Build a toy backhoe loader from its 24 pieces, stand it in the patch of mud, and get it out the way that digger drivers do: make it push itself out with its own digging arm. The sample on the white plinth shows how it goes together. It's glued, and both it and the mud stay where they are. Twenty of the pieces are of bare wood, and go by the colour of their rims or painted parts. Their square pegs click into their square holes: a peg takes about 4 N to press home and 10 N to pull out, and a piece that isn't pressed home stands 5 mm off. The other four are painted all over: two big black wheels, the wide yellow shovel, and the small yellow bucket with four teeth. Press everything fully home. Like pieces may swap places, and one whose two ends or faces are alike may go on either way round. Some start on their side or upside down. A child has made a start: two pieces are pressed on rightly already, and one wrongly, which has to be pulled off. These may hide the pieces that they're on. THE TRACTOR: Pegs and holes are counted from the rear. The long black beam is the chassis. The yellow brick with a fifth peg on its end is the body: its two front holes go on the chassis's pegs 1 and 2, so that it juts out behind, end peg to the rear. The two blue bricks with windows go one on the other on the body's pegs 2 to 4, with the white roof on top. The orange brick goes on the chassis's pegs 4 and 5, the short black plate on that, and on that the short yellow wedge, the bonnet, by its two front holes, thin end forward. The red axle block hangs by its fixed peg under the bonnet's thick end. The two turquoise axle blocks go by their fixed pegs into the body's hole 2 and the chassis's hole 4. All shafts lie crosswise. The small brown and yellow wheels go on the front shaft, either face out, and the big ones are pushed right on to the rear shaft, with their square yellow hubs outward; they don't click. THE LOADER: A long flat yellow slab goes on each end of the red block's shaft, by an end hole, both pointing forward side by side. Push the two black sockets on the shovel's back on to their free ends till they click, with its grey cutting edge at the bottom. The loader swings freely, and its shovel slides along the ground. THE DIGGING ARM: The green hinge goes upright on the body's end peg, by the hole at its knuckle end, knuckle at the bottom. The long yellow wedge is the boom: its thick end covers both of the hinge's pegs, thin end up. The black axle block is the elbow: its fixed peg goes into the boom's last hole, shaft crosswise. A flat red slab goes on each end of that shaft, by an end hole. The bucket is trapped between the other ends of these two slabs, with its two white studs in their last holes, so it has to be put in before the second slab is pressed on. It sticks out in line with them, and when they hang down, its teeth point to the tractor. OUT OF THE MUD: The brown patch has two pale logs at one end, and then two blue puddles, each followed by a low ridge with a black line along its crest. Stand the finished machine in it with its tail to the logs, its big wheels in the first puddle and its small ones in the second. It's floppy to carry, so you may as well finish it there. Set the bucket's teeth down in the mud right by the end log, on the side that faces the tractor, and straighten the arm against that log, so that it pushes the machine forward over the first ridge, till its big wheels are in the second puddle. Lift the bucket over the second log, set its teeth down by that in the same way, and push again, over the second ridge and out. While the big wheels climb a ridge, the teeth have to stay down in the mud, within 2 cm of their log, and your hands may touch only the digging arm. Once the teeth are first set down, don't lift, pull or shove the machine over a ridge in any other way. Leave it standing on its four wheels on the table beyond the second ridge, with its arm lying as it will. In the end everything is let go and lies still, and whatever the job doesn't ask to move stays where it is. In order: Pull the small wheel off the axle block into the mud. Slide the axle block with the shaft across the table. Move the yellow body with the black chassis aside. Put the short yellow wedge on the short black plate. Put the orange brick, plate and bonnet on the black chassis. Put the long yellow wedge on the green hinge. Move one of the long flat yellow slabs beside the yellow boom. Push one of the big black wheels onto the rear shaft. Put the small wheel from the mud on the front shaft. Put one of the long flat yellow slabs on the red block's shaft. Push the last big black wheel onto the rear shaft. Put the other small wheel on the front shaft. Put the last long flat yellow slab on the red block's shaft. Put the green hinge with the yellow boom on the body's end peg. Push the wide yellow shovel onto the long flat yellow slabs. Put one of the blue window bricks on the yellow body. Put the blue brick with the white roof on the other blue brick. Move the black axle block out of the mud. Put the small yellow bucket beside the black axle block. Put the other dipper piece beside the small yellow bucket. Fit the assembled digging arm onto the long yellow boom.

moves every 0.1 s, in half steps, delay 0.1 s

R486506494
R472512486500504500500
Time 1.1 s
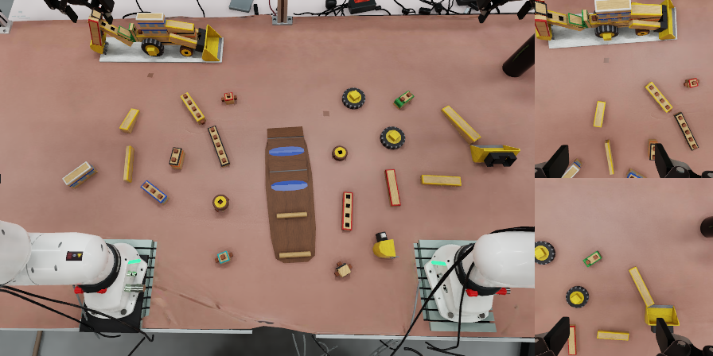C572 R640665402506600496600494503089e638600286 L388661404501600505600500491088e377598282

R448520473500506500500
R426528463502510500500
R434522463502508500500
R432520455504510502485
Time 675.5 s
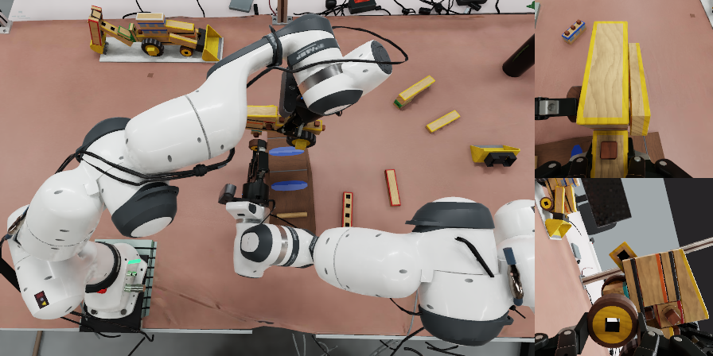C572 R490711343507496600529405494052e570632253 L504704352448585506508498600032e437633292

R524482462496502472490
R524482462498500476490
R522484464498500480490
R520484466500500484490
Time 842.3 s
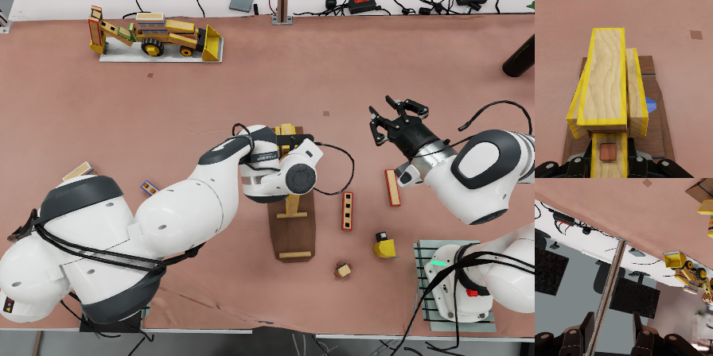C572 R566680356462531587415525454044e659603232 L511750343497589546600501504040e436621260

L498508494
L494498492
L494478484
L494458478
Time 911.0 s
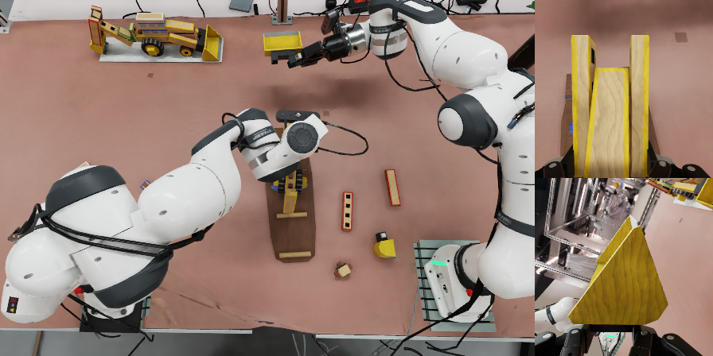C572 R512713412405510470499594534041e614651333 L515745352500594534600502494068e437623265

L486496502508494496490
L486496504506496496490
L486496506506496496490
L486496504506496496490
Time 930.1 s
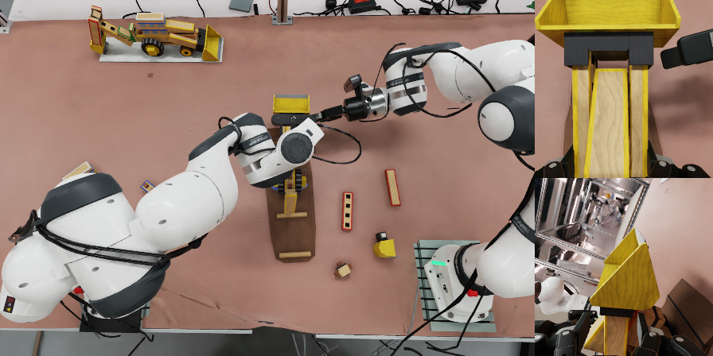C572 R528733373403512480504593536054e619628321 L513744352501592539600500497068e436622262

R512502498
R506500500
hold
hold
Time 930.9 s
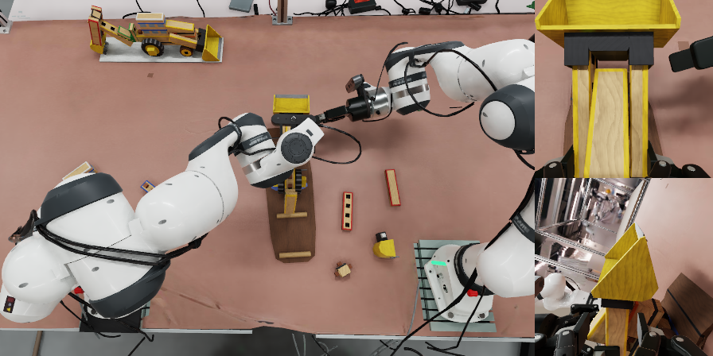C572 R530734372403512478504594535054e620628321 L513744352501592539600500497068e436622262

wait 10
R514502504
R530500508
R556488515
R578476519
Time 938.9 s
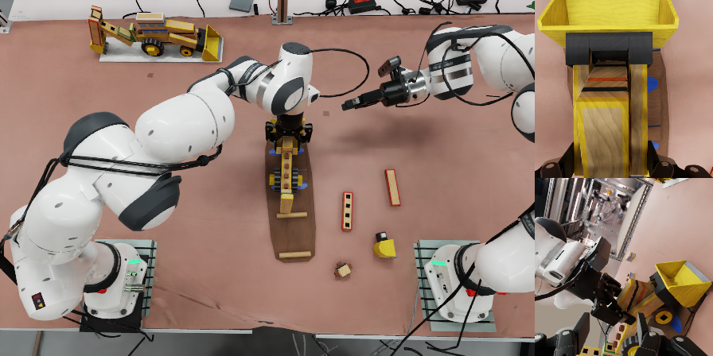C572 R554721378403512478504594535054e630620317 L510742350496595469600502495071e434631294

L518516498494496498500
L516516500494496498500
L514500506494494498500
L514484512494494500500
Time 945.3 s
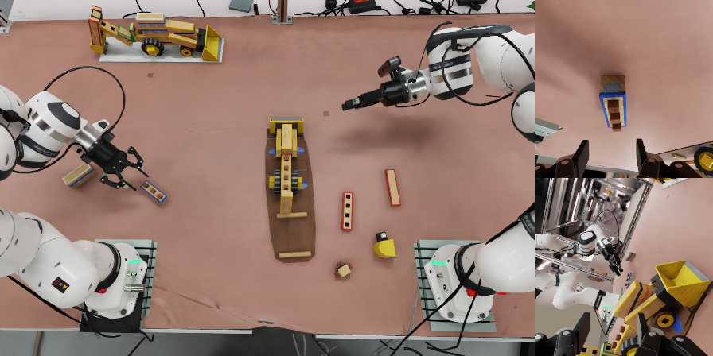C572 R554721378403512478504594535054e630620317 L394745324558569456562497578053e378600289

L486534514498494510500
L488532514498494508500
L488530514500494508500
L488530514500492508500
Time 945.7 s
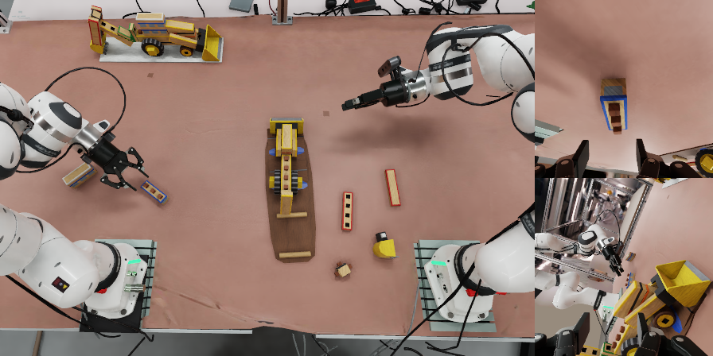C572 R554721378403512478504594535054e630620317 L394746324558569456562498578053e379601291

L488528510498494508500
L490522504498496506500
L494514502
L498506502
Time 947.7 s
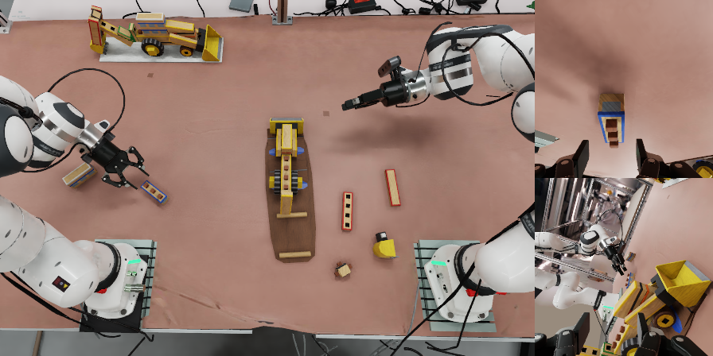C572 R554721378403512478504594535054e630620317 L392749326557571458560500580053e382602294

L498500496
L498502498
hold
hold
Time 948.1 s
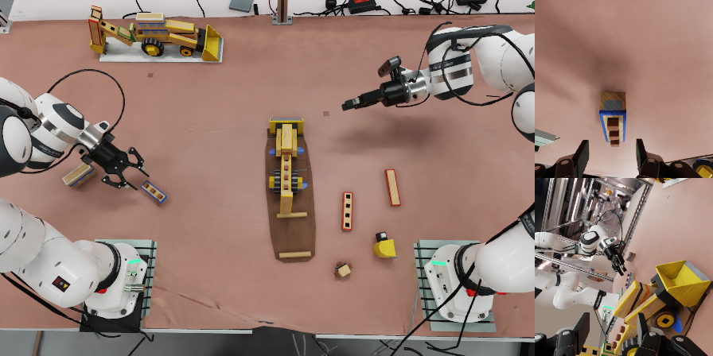C572 R554721378403512478504594535054e630620317 L392749326557570458560500580053e381602294

L504508496
L508512492
L520526482
L532538476
L540546472
L536548472498504500500
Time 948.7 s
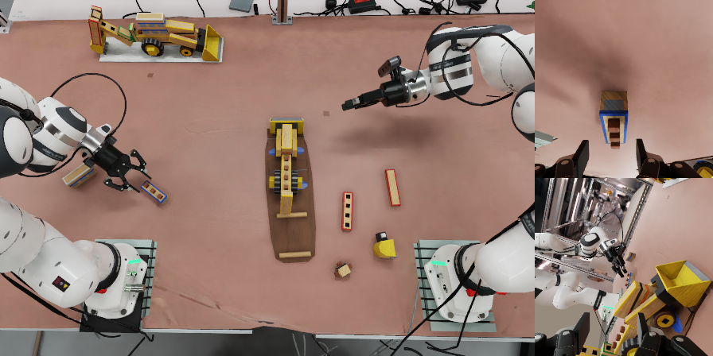C572 R554721378403512478504594535054e630620317 L395751323558570459559500581053e382602294

L528548476
L518548480498506502500
L510546484498506504500
L506544486498504504500
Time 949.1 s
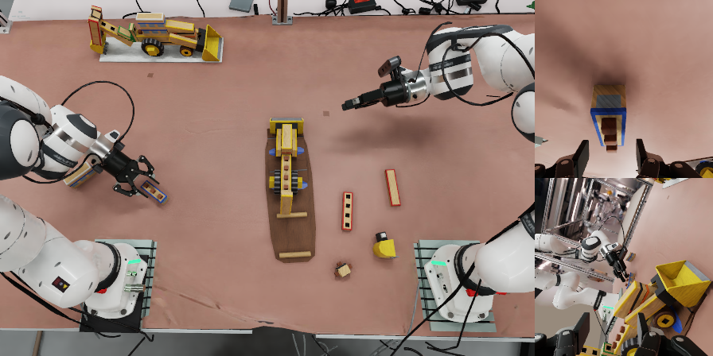C572 R554721378403512478504594535054e630620317 L400754320559570459559499581053e384603295

L506542488
L506540488
L506540488498504504500
L504538488498506504500
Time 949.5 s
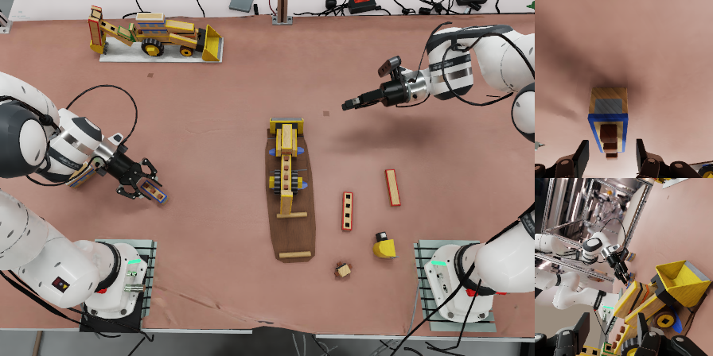C572 R554721378403512478504594535054e630620317 L402757319559570459558499581053e386604296

L504536490498506504500
L500532492498504502500
L498530494
L496528496
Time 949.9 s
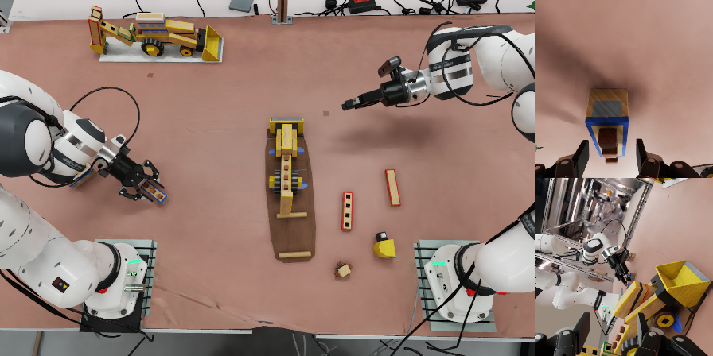C572 R554721378403512478504594535054e630620317 L403758318558570459559499581053e387605297

L496526496
L498526496
L496524496498504504500
L496520498498504504500
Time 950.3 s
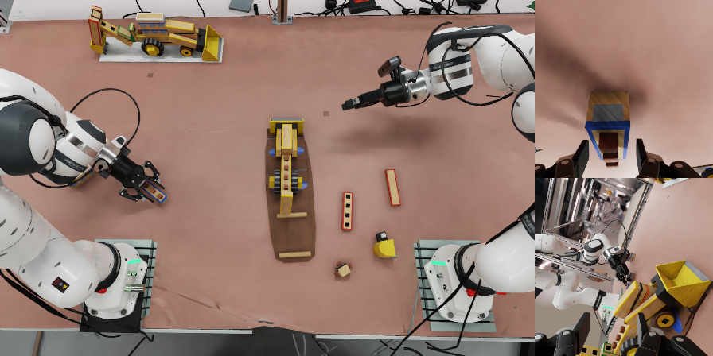C572 R554721378403512478504594535054e630620317 L403759318558570459559499581053e388605299

L496514502
L498506504
hold
L502496502
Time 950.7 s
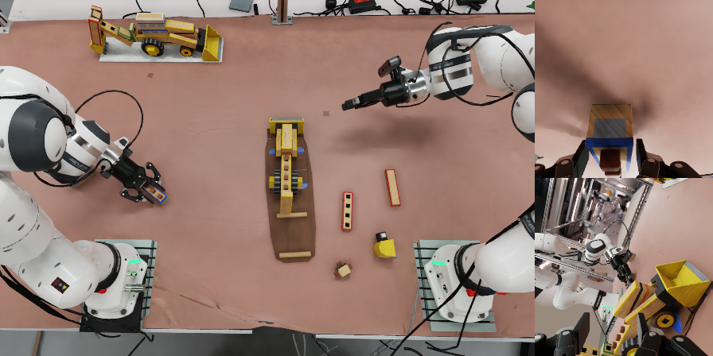C572 R554721378403512478504594535054e630620317 L402762317556571457561501580053e391607301

L502494500
L504492498
L504492498
L504492498
L504492498
L504492498
L504492498
L504492498
L502494498
L502494500
L502494500
L502494500
L500496500
hold
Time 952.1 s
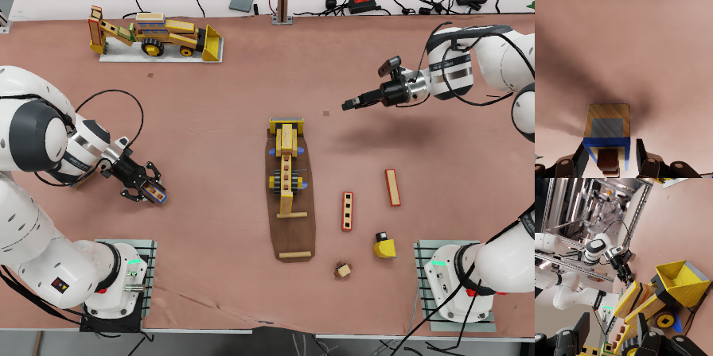C572 R554721378403512478504594535054e630620317 L402762318556570457561500580053e391607301

hold
hold
L498500500
L498498500
L498498502498500500460
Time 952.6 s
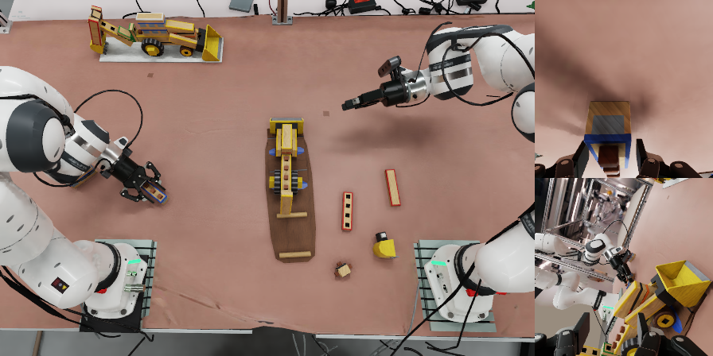C572 R554721378403512478504594535054e630620317 L402761318557570457560500580053e390607301

L498498500498500500460
L498498500498500500460
L498498500500500500463
L498500500500500500468
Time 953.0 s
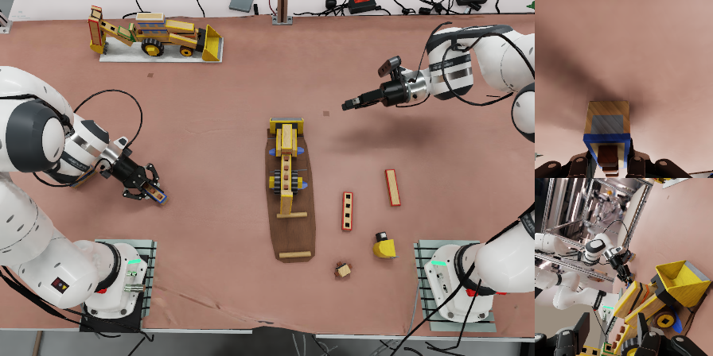C572 R554721378403512478504594535054e630620317 L402761318557570457560500580032e390607301

L498500500500500500468
L498500500500502500468
hold
hold
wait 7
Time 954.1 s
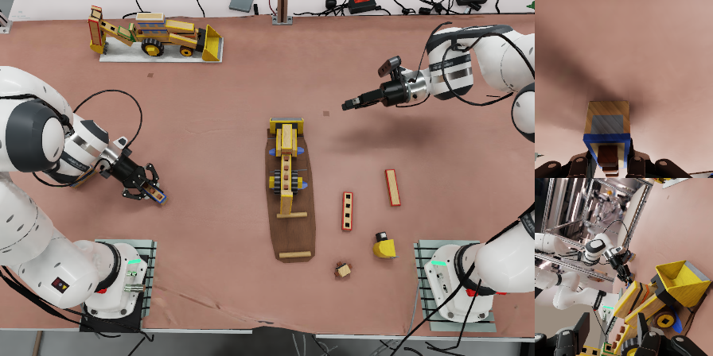C572 R554721378403512478504594535054e630620317 L402761318557570457560500580032e390607301

hold
hold
L502482502
L502466502
L524448516500506500490
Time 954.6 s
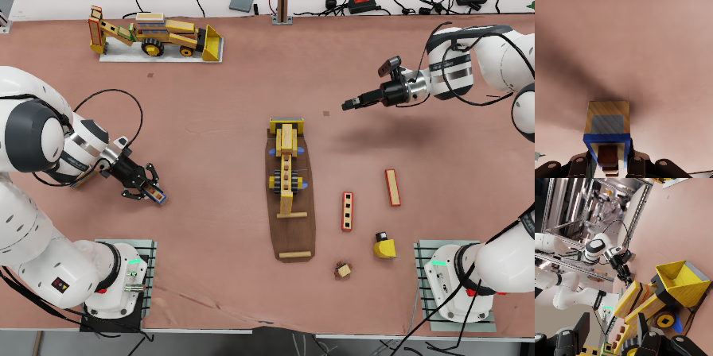C572 R554721378403512478504594535054e630620317 L402761317556570457561500579032e390607301

L548434528498508502490
L570438539498514502490
L584448545498518502490
L586462545498522504490
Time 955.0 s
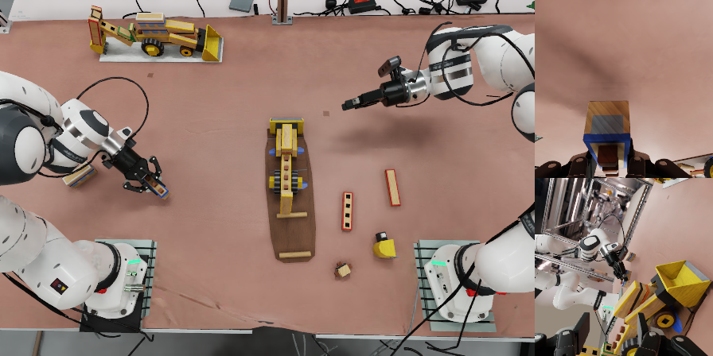C572 R554721378403512478504594535054e630620317 L408752322554570453566498575032e387603294

L564482531498518506490
L564488529496518506490
L566490527496518506490
L576490529496520508490
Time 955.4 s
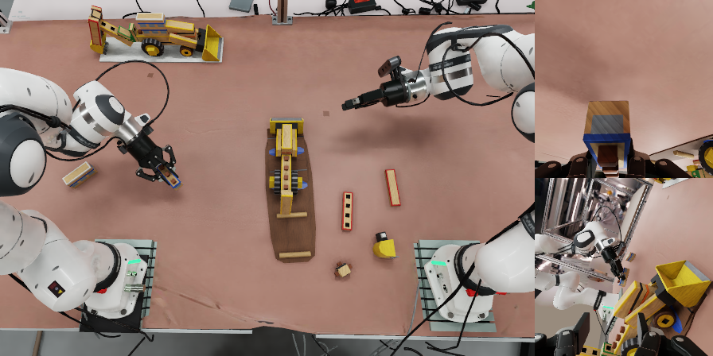C572 R554721378403512478504594535054e630620317 L419746327550570449574496567032e389602291

L562498525496516508490
L566502523494518508490
L570504521494520508490
L578506523494522510490
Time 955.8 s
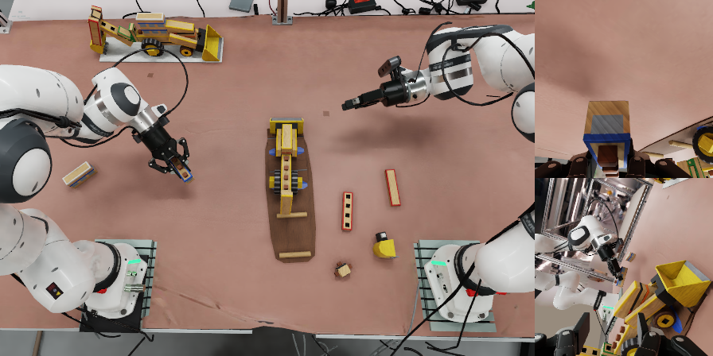C572 R554721378403512478504594535054e630620317 L430741331545570445580495560032e392602291

L564512519494518510490
L570514517494518510490
L574514513494520510490
L584510513494522510490
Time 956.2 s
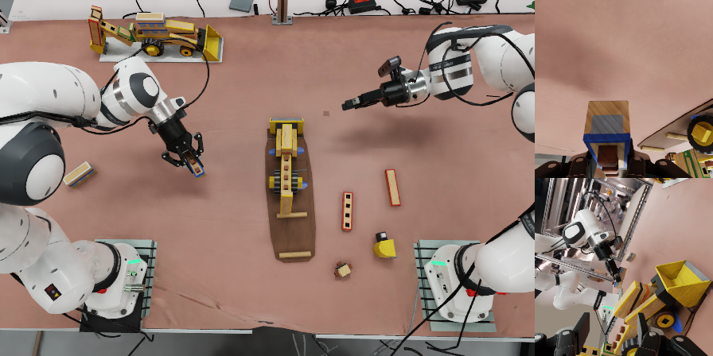C572 R554721378403512478504594535054e630620317 L441738333540570441585495552032e396604292

L570514511494518510490
L576514509496518510490
L578514505496518510490
L588510503494520510490
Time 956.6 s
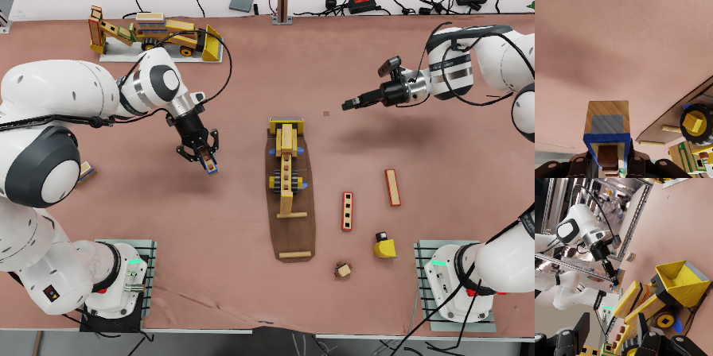C572 R554721378403512478504594535054e630620317 L450735334534571438590496544032e400606293

L574514503494518510490
L578516501496518510490
L582518497496518508490
L592514493496520508490
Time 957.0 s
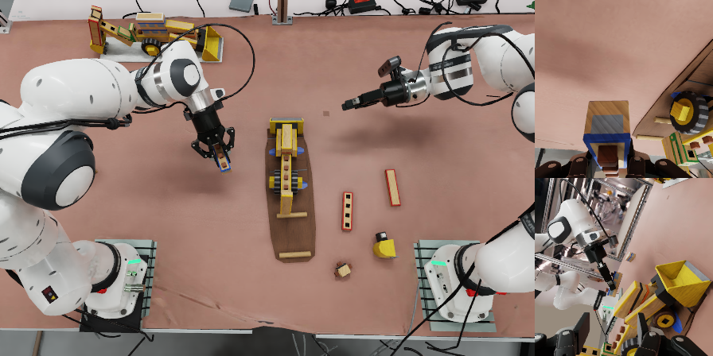C572 R554721378403512478504594535054e630620317 L463731335527571435594496535032e406609294

L578518493496516508490
L580518491496518510490
L584518487496518510490
L594516483496520510490e560552529
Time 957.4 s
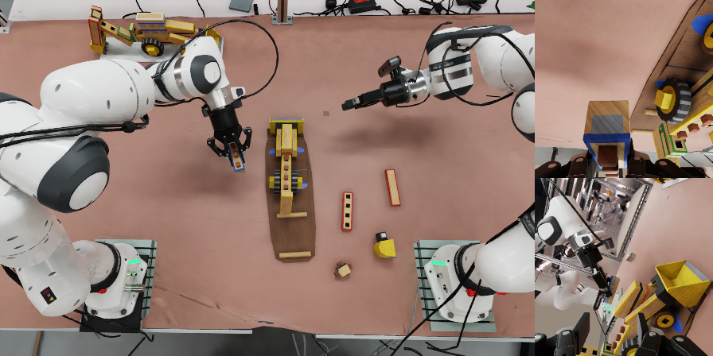C572 R554721378403512478504594535054e630620317 L472729334522571433596496528032e410611295

L580520487496516508490e552548529
L582520483496518508490
L584518479494518508490
L590516477494518508490
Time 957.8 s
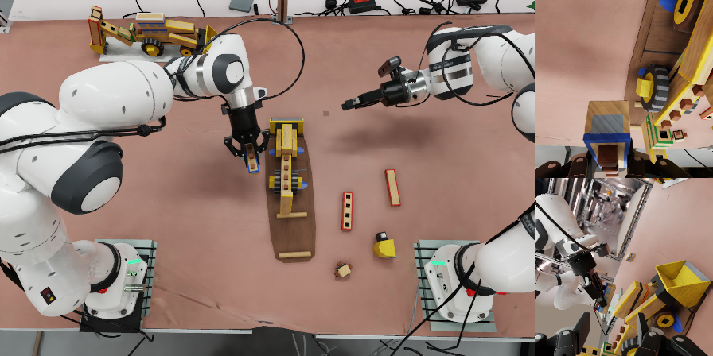C572 R554721378403512478504594535054e630620317 L485726331514572432598497517032e415615296

L578520479494514508490
L582522475496516508490
L582524471496516508490
L582524469496516508490
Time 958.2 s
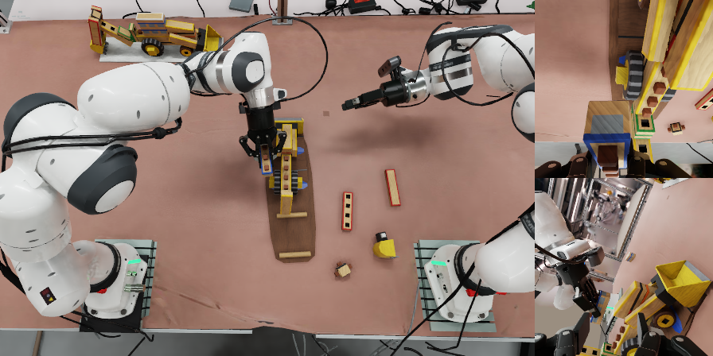C572 R554721378403512478504594535054e630620317 L495723329509571431599497510032e420619297

L568528475496514508490
L560532477496512508490
L552534479496510508490
L548536478496510506490
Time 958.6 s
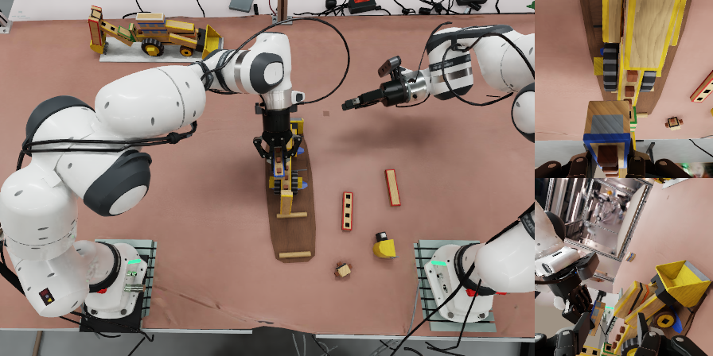C572 R554721378403512478504594535054e630620317 L503721326504572430600497504032e424622298

L544536478496508506490
L536536480496506508490
L532540480496506508490
L530544480496504508490
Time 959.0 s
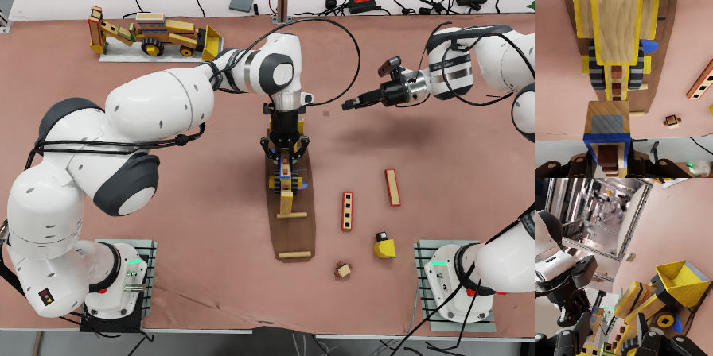C572 R554721378403512478504594535054e630620317 L508721325502572430600497500032e427625299

L530548478496504506490
L526546480496504506490
L522548480496504506490
L520550482496502506490
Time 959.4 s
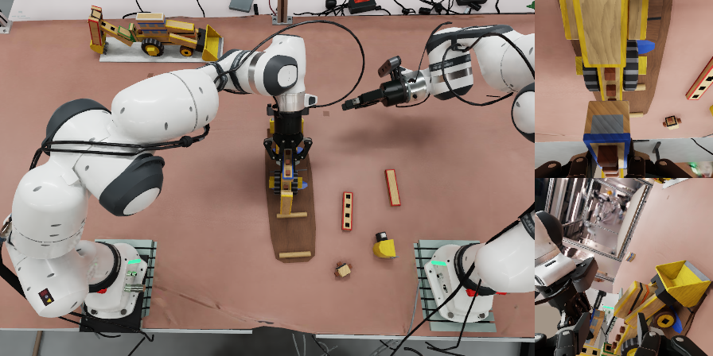C572 R554721378403512478504594535054e630620317 L510722325501572430600498499032e428627299

L518546482496502506490
L516544482496502506490
L516540482496502506490
L516538482496502506490
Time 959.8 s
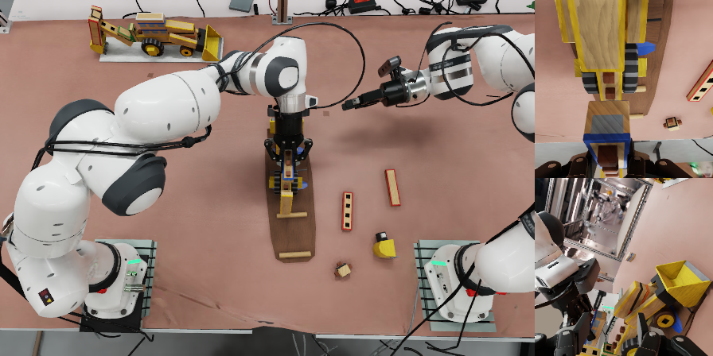C572 R554721378403512478504594535054e630620317 L510723325500572430600498499032e429628299

L516538482496502506490
L516536484496502506490
L512528488
L508516494
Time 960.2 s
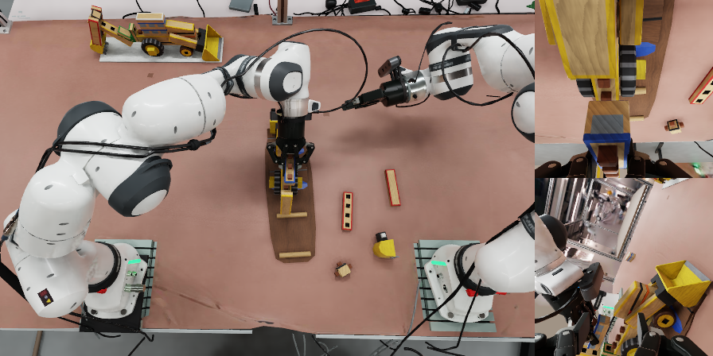C572 R554721378403512478504594535054e630620317 L511726323499571430600500498032e430630300

hold
L500492502
L498486502
L498488502
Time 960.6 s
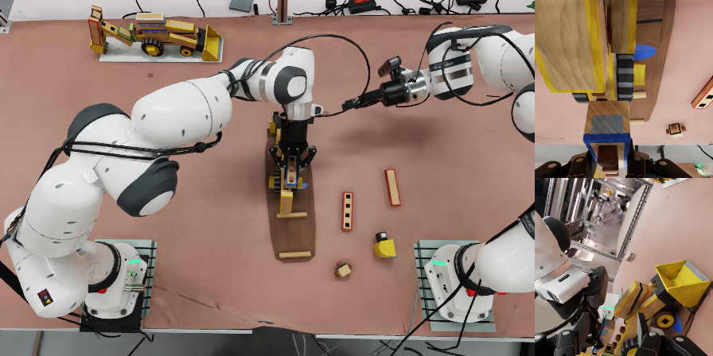C572 R554721378403512478504594535054e630620317 L513729322497571429600501496032e432633300

L496492500
L496494498
L498494496
L498494494
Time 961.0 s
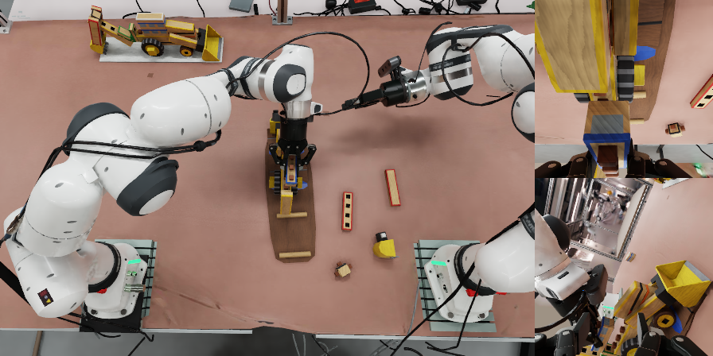C572 R554721378403512478504594535053e630620317 L512729323497571429600501497032e432633301

L498494494
L496496494
L496498494
L496500496
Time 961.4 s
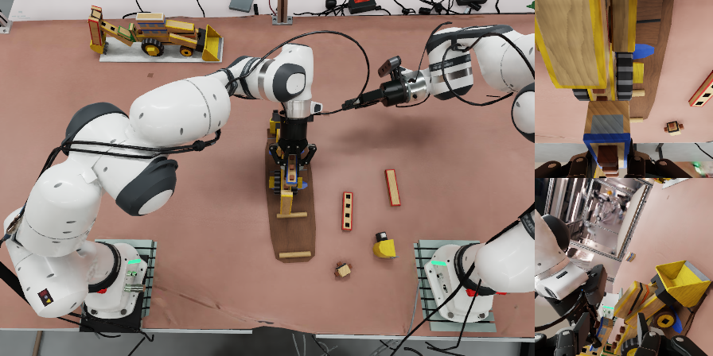C572 R554721378403512478504594535053e630620317 L512728323498570429600501497032e432633301

hold
hold
hold
L502504502
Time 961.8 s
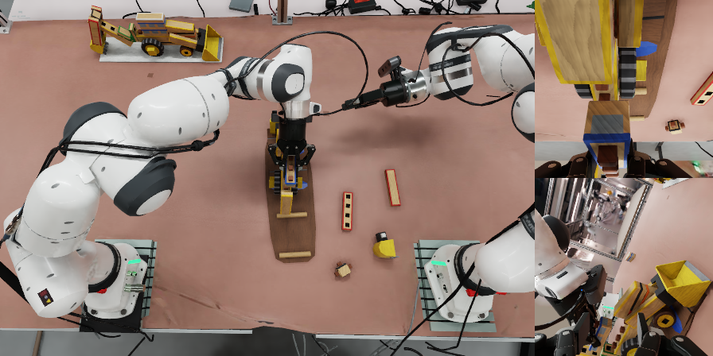C572 R554721378403512478504594535053e630620317 L512728322498570428600501498032e431632300

L504504502
L502506506
L498510512
L492518520502500496490
L488526528
L488526528
L490526526
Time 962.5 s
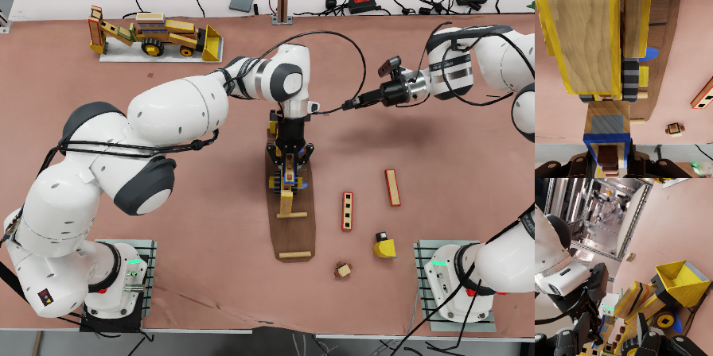C572 R554721378403512478504594535053e630620317 L511729324498570429600501498032e431632301

L494528524502502494490
L498526518502504496490
L500526514
L502524510
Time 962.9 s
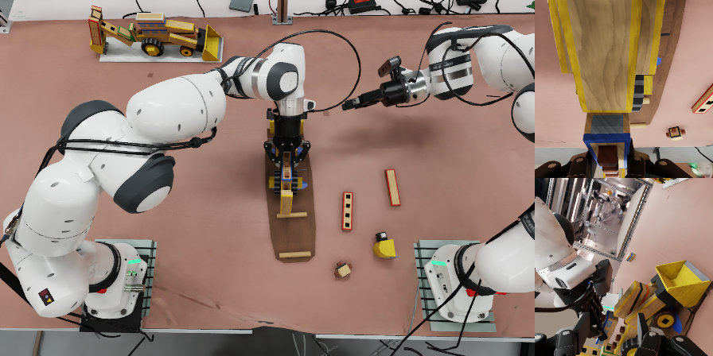C572 R554721378403512478504594535053e630620317 L509731326500571429600500499032e431632301

L502526512
L502526512
L502526512
L504524514
L504522516
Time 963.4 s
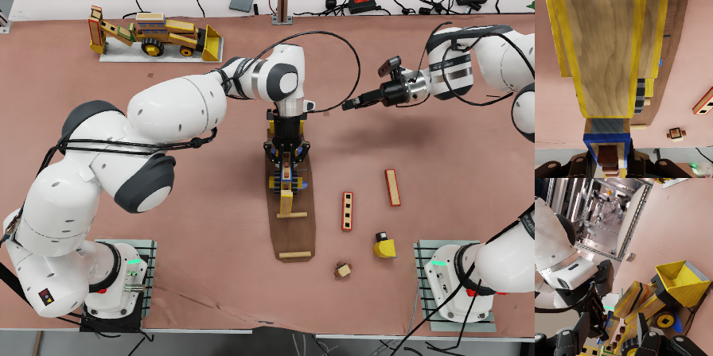C572 R554721378403512478504594535053e630620317 L509731326499571429600500499032e431632301

L504520518
L504520520
L504520520
L506520522
L506520522
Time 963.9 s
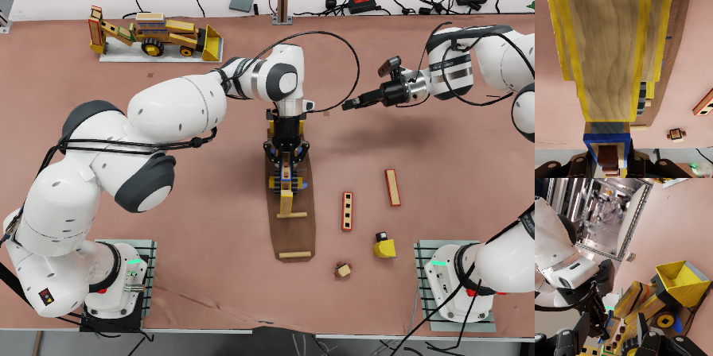C572 R554721378403512478504594535053e630620317 L509732327500571429600500499032e431633302

L506520520
L508520520
L508520518
L508520518
L508518518
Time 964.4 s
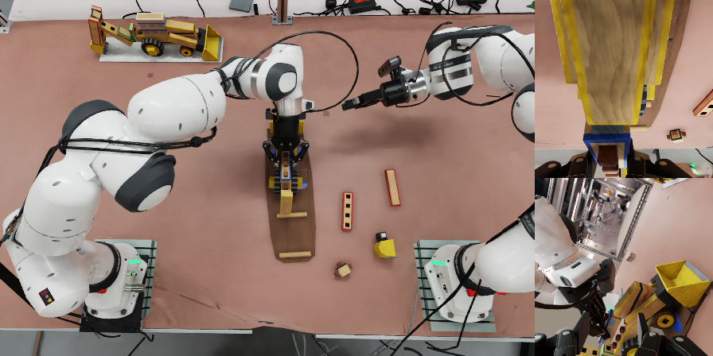C572 R554721378403512478504594535053e630620317 L508732327500571429600500499032e431633302

L508516516
L506510514
L504502508
L502494502
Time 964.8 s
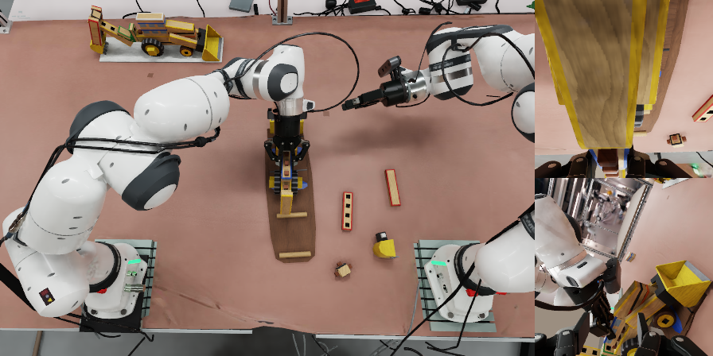C572 R554721378403512478504594535053e630620317 L509736329500571430600499498032e432636303

L500490500
L498490498
L498494498
L498496498
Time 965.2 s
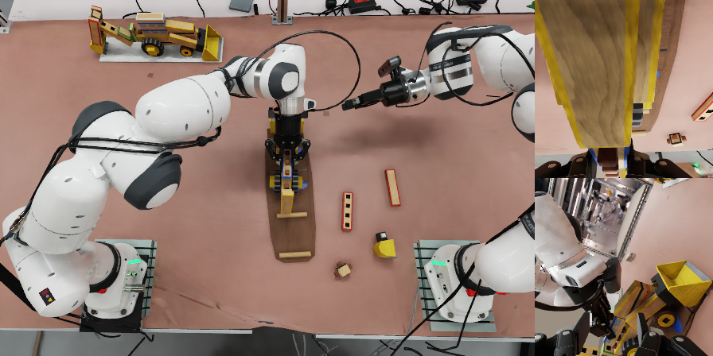C572 R554721378403512478504594535053e630620317 L510735330499571429600498497032e432637304

L496498496
L494498496
L494498496
L494498496
L494498496
L496498496
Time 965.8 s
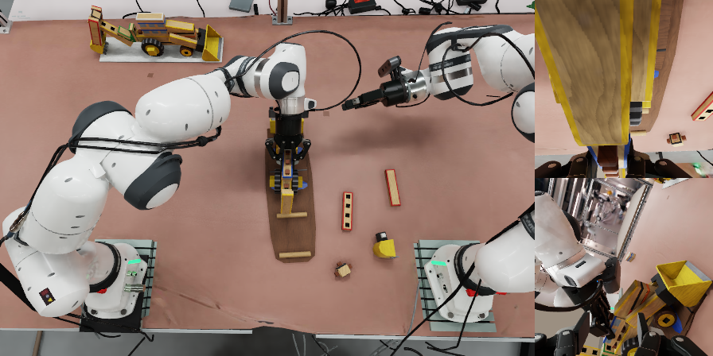C572 R554721378403512478504594535053e630620317 L510735330499571430600498497032e432637304

L496498496
L496498498
L496498498
L496498498
L498498498
hold
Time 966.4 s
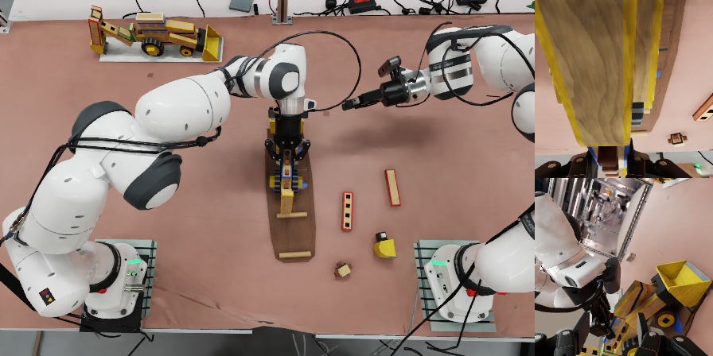C572 R554721378403512478504594535053e630620317 L509735329499571430600499497032e432637304

hold
hold
hold
hold
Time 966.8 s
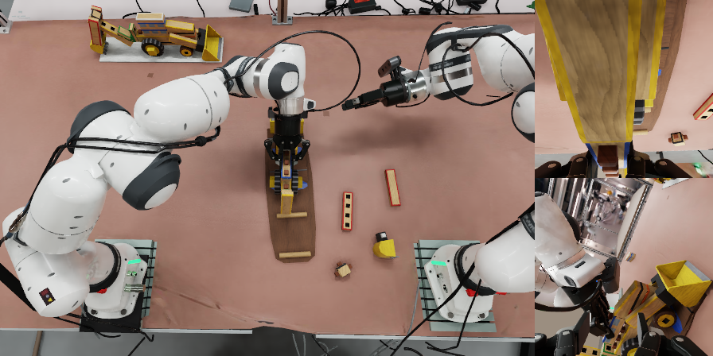C572 R554721378403512478504594535053e630620317 L509735329499571430600499497032e432636304

hold
L502500502
L502500504
L502500506
L504500506
L504502506
L504502506
L504504506
L504504506
L504506506
L504506506
L504508506
L504508506
L504510506
L504510506
L504512506
L504514506
L504514506
L504514508
L504514508
L504514508
L504514506
L504512506
L504510506
L504510506
L504510506
L504510506
L504510504
